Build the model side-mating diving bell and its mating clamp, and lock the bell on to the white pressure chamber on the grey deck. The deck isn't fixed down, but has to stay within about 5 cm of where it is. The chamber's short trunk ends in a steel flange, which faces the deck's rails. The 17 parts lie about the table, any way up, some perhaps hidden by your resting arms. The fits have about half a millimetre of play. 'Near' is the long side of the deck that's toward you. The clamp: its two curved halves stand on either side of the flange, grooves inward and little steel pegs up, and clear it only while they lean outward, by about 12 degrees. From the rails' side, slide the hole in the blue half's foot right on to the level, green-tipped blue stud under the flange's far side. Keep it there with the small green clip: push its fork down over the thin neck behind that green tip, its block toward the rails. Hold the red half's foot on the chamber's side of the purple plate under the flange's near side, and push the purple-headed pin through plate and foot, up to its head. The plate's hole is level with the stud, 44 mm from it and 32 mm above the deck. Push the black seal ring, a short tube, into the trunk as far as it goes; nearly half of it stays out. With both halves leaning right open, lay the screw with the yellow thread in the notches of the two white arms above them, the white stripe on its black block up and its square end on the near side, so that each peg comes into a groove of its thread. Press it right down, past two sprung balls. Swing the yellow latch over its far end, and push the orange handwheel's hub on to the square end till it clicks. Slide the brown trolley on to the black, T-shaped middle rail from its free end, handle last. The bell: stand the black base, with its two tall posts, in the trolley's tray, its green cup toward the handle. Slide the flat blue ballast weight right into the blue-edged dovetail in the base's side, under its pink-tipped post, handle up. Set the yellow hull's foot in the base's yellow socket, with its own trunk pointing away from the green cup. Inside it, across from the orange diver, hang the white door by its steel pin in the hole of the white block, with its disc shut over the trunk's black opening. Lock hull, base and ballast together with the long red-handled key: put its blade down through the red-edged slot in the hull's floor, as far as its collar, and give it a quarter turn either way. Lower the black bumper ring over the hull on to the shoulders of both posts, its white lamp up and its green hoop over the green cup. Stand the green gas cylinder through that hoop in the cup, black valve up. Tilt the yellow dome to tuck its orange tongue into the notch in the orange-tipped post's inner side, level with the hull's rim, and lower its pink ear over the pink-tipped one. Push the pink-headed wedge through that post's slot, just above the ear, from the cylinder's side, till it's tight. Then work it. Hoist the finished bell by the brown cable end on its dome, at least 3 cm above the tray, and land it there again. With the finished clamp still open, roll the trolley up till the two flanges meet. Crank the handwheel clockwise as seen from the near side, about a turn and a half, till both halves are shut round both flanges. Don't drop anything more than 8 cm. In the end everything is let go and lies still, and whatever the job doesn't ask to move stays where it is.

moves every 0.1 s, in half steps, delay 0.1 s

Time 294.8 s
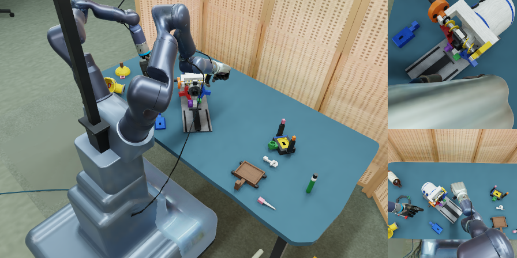C544 R524701532464590524556501583034e490598471 L465713557572534440492590542063e388627557

R520508456 L469502528516500507500
R520508454500504500500 L470502526516500507500
R523512439 L463502533520500509500
R528520422 L451502544524502510500
R522510453e539508489 L470500526513502506500
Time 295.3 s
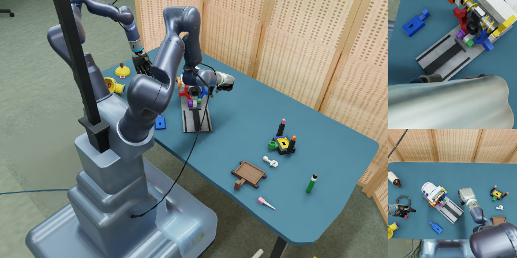C544 R527704519463590525557501582034e497599469 L456713565569548446485582555063e385621556

R520510454502504500500e540510486 L474500525513502506500
R519512439 L465502533520502509500
R526520420 L457502541524502510500
R521510451 L474502523515502505500
R519510452 L478502522515504505500
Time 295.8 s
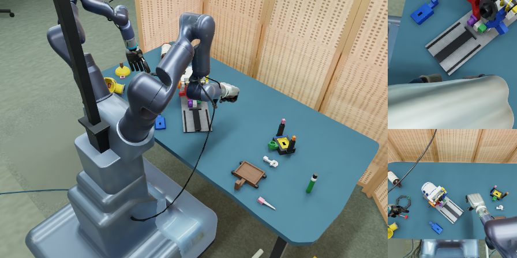C544 R531707506463589526557500582034e508603466 L447714574565561455480571568063e382616555

R521514437500502500500 L473500527520504507500
R525520418 L464500535522506508500
R517512448 L477502520513504506500
R517514450 L481502518515504505500
R519516436498502500500 L477502520520508507500
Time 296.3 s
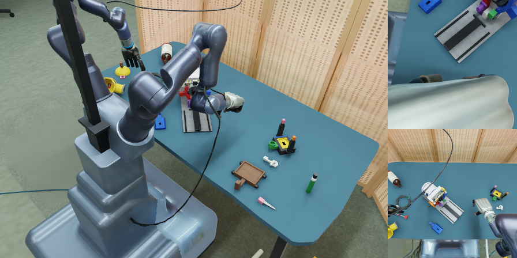C544 R534709494463589528558499582034e517608461 L441714580560571463479559578063e380614554

R523522416 L471502528522510508500
R514514446 L481500518513504504500
R515514448498502500500 L484500513515506503500
R517516436 L483500517519508505500
R523522418498504500500 L479502520522512508500
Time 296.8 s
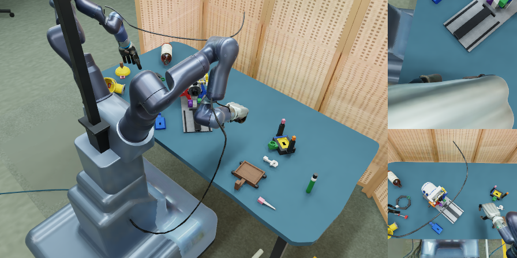C544 R537712480462588528559499581034e525615454 L435714586555579472481544588063e378614553

R515514448e530524462 L488504510513508506500
R512514447 L491504506513508504500
R517514436 L490502510517510503500
R523520418498504498500 L486502513521512504500
R515514448 L491502508513508504500
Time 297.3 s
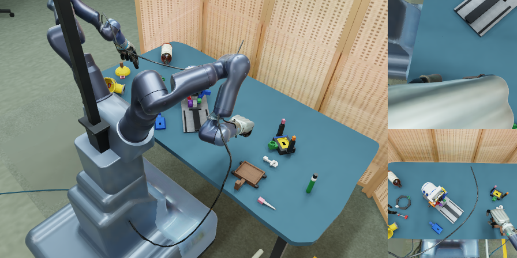C544 R541716465462587530560499580034e533622444 L432714590549585481487528595063e376617553

R511516447 L494504503511510502500
R515516436498500500500 L497502507517512503500
R520522419 L493502505519514505500
R512514447 L496502503513510502500
R511514447498504500500 L496502501512510500500e480524493
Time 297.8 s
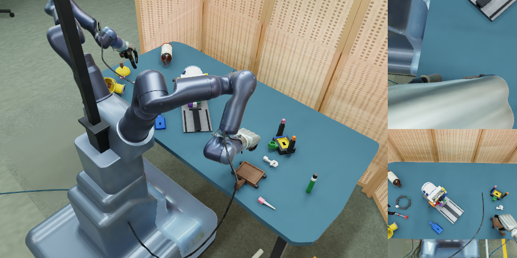C544 R545720451462587530561499580034e538629432 L430714593545589490497513599063e372622552

R515516436 L498502500516514499500
R517520417e510520435 L496504501518516501500
R510514445e506508456 L496504501510510500500
R511514447498502502500 L499504496510510498500
R515518436 L501502494514516497500
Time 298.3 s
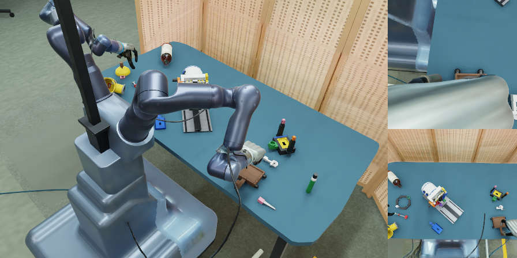C544 R548722439461586532561499579034e539634420 L429714594544590497508500600063e367627549

R516522420 L497506493516518499500
R508532431496502501500 L498506488518524497500
R504540444 L501508482519530492500
R500528465 L499508486511520496500
R495526487 L500510480509520496500
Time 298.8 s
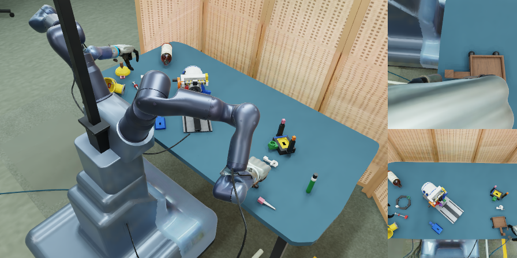C544 R551728425461586532562499579034e538640410 L428715592547588501526485596063e359632544

R492532499 L505506473512528490500
R493526497 L500510476507520495500
R497512493 L500510478506520497500
R501504492 L506506477507522493500
R501504494 L500510476509522496500
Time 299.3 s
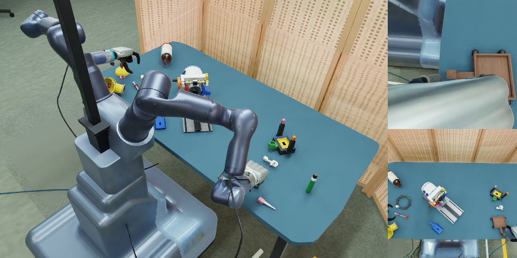C544 R549733426461586532562499578034e537644409 L429716587553585499541475588063e354635538

R501504494 L503506485506512497500
R501504494 L502506487504510497500
R499502494 L504502487503512495500
R499502496 L501504486506512497500
L502504489504508497500
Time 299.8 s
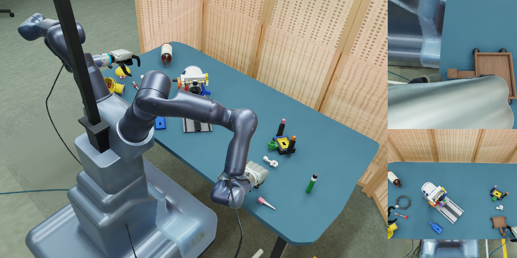C544 R550733425461587531562500578034e537644409 L430717583556583496552469580063e352637536

L502504489504510497500
L502502489505512495500
L502502491504508497500
L503502495
hold
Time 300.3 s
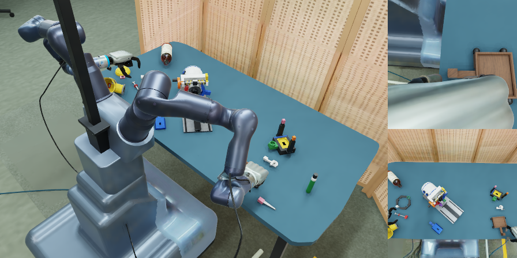C544 R550733425461587531562500578034e537644409 L430717581557582495556466576063e352638536

hold
R496510503
R493518503
R493516505
R495510505
R497508505
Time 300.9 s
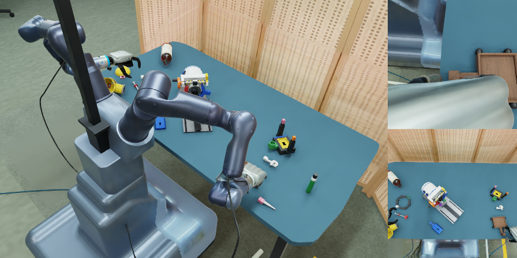C544 R548736425461587531562500578034e537646409 L430717581557582495556466576063e352638536

R497508505
R497510505
R497508505
R499508504
R499508504
